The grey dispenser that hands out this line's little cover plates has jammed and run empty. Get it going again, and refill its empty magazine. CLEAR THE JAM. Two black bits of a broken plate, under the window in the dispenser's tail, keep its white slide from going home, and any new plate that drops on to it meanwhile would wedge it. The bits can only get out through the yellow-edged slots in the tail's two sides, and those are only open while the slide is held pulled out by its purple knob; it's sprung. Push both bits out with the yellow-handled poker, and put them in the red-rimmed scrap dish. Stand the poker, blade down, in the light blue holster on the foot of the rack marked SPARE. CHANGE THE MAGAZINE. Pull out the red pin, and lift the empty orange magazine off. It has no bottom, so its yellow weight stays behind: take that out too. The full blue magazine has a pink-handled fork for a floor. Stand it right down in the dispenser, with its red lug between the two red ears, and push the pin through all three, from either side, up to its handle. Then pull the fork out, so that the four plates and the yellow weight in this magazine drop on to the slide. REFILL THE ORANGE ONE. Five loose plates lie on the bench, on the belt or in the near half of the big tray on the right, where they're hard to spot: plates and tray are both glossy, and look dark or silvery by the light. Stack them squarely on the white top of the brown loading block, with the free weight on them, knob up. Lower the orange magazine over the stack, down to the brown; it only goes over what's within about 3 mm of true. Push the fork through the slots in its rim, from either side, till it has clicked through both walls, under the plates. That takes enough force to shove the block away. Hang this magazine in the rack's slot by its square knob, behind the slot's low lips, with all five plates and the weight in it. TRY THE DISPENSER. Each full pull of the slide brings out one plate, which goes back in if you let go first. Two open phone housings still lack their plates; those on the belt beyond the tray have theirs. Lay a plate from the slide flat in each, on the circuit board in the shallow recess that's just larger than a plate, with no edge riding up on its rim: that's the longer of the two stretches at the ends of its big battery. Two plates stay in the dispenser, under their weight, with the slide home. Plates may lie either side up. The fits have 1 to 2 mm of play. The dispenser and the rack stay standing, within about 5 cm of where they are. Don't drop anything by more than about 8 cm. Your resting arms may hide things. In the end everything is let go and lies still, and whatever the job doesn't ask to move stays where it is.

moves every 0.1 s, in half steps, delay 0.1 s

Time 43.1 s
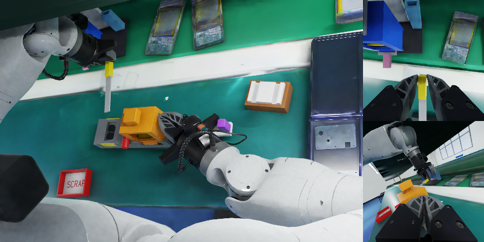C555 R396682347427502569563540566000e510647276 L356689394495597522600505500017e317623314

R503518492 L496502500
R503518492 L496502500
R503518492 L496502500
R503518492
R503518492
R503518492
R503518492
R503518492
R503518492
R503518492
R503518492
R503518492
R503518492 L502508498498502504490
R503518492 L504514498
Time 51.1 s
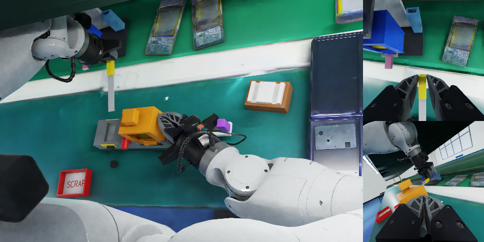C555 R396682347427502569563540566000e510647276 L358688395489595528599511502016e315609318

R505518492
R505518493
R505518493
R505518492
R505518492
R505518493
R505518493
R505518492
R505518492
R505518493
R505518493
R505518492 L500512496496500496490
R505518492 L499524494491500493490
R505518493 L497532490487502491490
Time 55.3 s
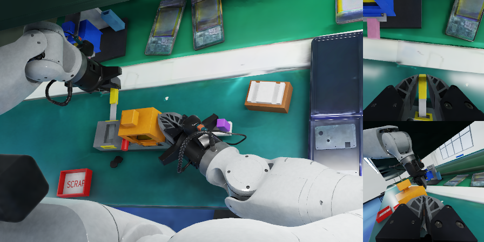C555 R396682347427502568563540566000e510647276 L357696379497599515600503500016e309608312

R505518493 L500500524
R505518493 L500500522
R505518493 L502500522
R505518493 L501500516
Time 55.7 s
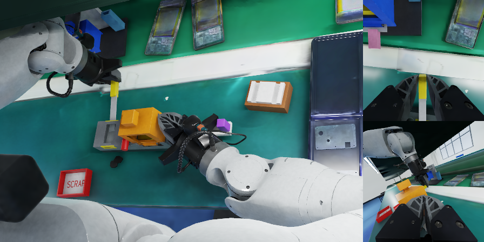C555 R396682347427502568563540566000e510647276 L357696384497599515600503500016e312608315

R505518493 L501500514
R505518493 L501500514502502502490
R505518493 L501498514
R505518493 L503498512
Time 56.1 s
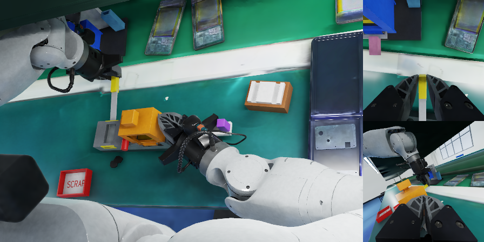C555 R396682347427502568563540566000e510647276 L357696387496599516600504500016e313609316

R505518493 L501498512502500500490
R505518493 L501500512
R505518493 L501500510
R505518493 L503500510
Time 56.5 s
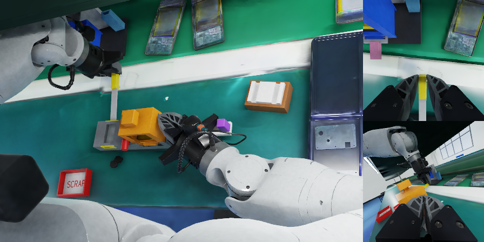C555 R396682347427502568563540566000e510647276 L357696389496598517600504500016e314609317

R505518493 L503500510
R505518493 L501500510502500500490e505488508
R505518493 L501498510e503488506
R505518493 L499498508
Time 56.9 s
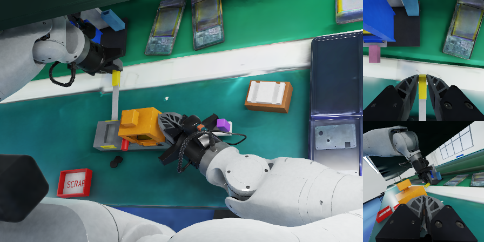C555 R396682347427502568563540566000e510647276 L358695391497598518600503500016e314608318

R505518493 L501500510
R505518493 L501500510502502500490
R505518493 L501500508
R505518493
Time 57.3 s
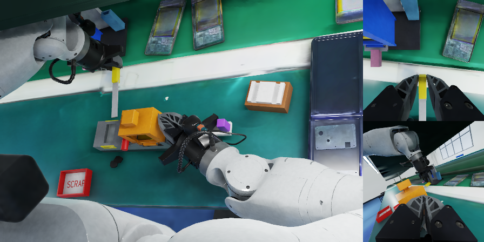C555 R396682347427502568563540566000e510647276 L358695393497598519600503500016e315608319

R505518493
R505518493
R505518493
R505518493
R505518493
R505518493
R505518493
R505518493
R505518493
R505518493
R505518493
R505518493
R505518493 L496498504504498502490e498502496
R505518493 L491490515516496505490e489504487
R505518493 L486476527533494509490e480506474
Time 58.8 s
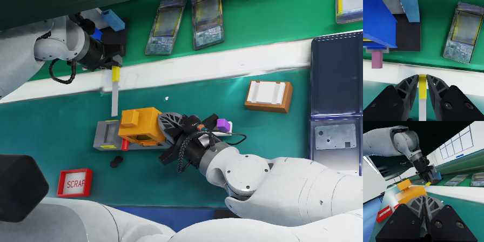C555 R396683347427502568563540566000e510647276 L357694394496597523600505500016e314608318

R505518493 L487454535547494510490e471506462
R505518493 L495430539557496507490e468504455
R505518493 L503410536560498503490e468500453
R505518493 L512402525556500499490e470496456
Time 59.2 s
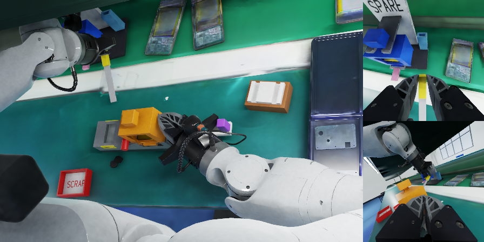C555 R396683347427502568563540566000e510647276 L354680404487579561599510508016e309609311

R505518493 L515410515546502496490e477494464
R505518493 L512440505530502497490e486496477
R505518493 L506476499512500499490e495498490
R505518493 L502496496
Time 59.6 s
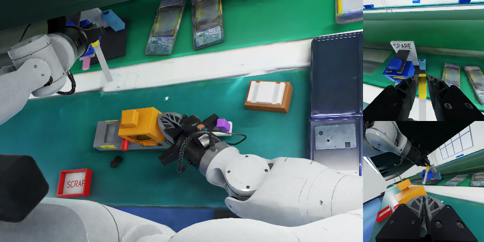C555 R396683347427502568563540566000e510647276 L356667407489563577599506509016e306608306

R505518493
R505518493
R505518493
R505518493
R505518493
R505518493
R505518493
R505518493
R505518493
R505518493
R505518493
R505518493
R505518493 L499496508502500500490e502502502
R505516493 L492488529512496501490e505508508
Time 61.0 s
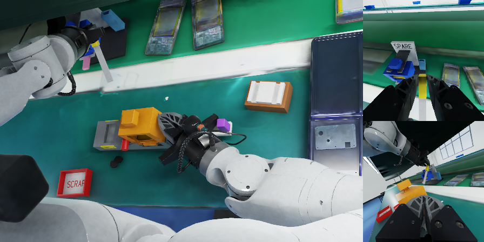C555 R396683347427502568563540566000e510647276 L356667407489563577599506510016e306608306

R505518493 L483478554526492502490e511518513
R505518493 L476474568534490503490e516526517
R505518493 L473468577541488504490e522532520
R505518493 L475462577547490504490e526538520
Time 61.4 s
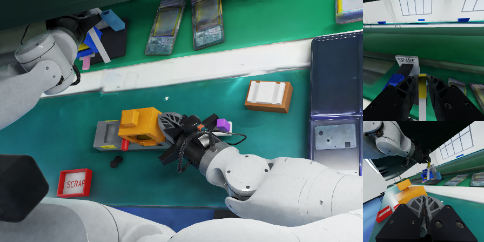C555 R396683347427502568563540566000e510647276 L352660418483545588599505516016e308612308

R505518493 L480460568549492504490e526542518
R505516493 L485462554547494506490e527544514
R505516493 L496466541545498506490e527544512
R505518493 L500476526539502507490e525542508
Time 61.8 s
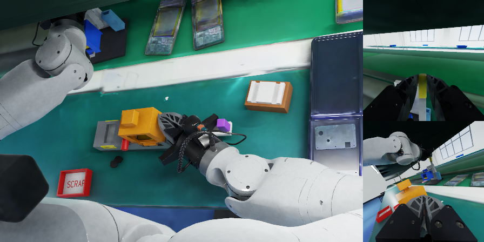C555 R396683347427502568563540566000e510647276 L349650431478509597598502522016e313620311

R505518493 L503484516533504505490e522536504
R505516493 L505492508524502504490e518528502
R505516493 L504500502512502503490e512518501
R505518493 Le504508500
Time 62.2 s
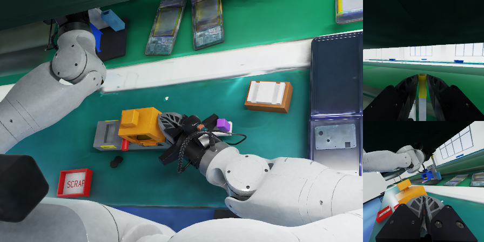C555 R396683347427502568563540566000e510647276 L351645434481487597598500519016e317626312

R505518493
R505516493
R505516493
R505518493
R505518493
R505516493
R505516493
R505518493
R505518493
R505516493
R505516493
R505518493
R505518493
R507512505488512503500 L500508500500508500490
R509506515483522512500 L502516502498518500490
